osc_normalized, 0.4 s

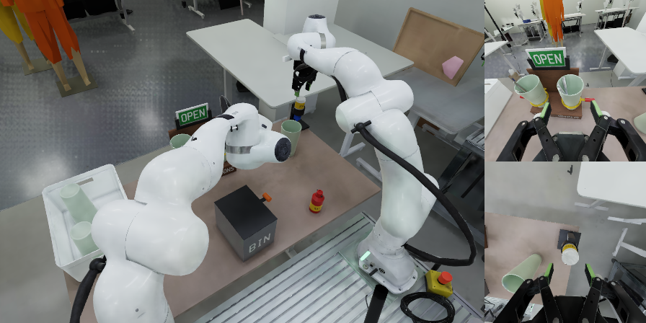R 687 -557 203, 0 1 -100, 16 -99 -1, 69. L 560 -81 246, 88 1 -48, 1 -100 1, 83. Camera -182 337 982, 59 -38 -72, -54 -84 1

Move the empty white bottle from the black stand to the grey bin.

[0.013, -0.010, -0.113, 0.035, 0.044, 0.003, -0.63, -0.001, 0.001, -0.001, 0.000, 0.000, 0.000, -1.00]
